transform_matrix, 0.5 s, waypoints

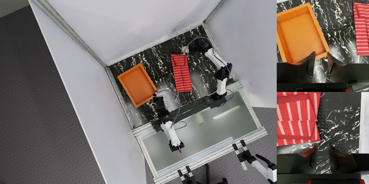R 545 -222 80, 36 37 -86, 92 -27 27, 30. L 284 262 227, 81 -23 -54, -28 -96 0, 33. Camera 289 420 1354, 7 -2 -100, -42 -91 -1
right matrix: 0.129 0.923 0.362 0.545 0.889 -0.270 0.370 -0.222 0.439 0.273 -0.856 0.080; gripper: 0.030
left matrix: 0.519 -0.276 0.809 0.284 -0.151 -0.961 -0.231 0.262 0.841 -0.003 -0.541 0.227; gripper: 0.033

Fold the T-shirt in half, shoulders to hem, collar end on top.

right matrix: 0.146 0.932 0.331 0.540 0.885 -0.272 0.378 -0.221 0.442 0.238 -0.865 0.072
left matrix: 0.519 -0.276 0.809 0.285 -0.152 -0.961 -0.231 0.262 0.841 -0.003 -0.541 0.227; gripper: 0.034
